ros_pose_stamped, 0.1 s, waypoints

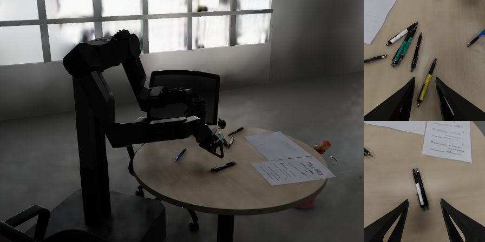R 594 -140 80, 47 32 -82, 68 -72 11, 65. L 407 198 64, 48 -39 -79, -63 -78 0, 42. Camera 993 -1665 797, -32 88 -34, 94 34 0
right_pose: {position: {x: 0.5936, y: -0.1402, z: 0.0799}, orientation: {x: -0.880, y: -0.368, z: -0.294, w: 0.060}}
right_gripper: {position: 0.0654}
left_pose: {position: {x: 0.4071, y: 0.1980, z: 0.0643}, orientation: {x: 0.891, y: -0.316, z: 0.307, w: 0.110}}
left_gripper: {position: 0.0422}

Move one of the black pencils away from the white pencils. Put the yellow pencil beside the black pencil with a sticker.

right_pose: {position: {x: 0.6191, y: -0.1242, z: 0.0705}, orientation: {x: -0.871, y: -0.427, z: -0.238, w: 0.055}}
right_gripper: {position: 0.0661}
left_pose: {position: {x: 0.4083, y: 0.1983, z: 0.0610}, orientation: {x: 0.883, y: -0.373, z: 0.263, w: 0.106}}
left_gripper: {position: 0.0415}
